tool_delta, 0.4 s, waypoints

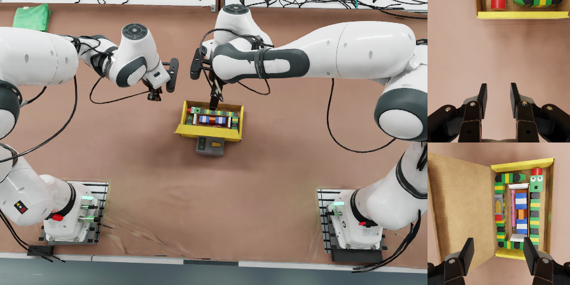R -6 887 485, -17 95 -26, 14 28 95, 64. L -224 960 557, 0 100 0, -11 0 -99, 32. Camera 1094, -1 94 35, 100 1 0

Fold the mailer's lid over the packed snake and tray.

R472447501507502498500 L500500500500500500501
